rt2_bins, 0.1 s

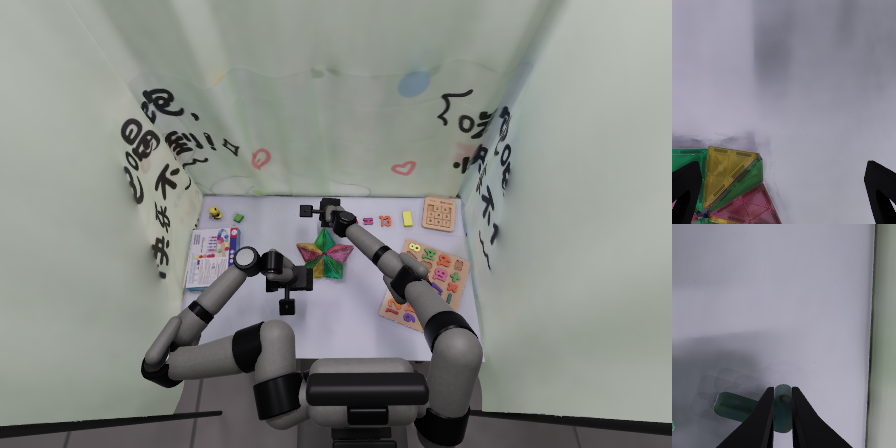R 602 93 52, 40 29 -87, 91 -5 40, 9. L 303 187 142, -2 0 -100, -2 100 0, 89. Camera -17 39 1188, 45 1 -89, -1 -100 -2

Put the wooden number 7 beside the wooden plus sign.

0 128 128 126 128 128 128 251 128 128 128 128 128 128 3
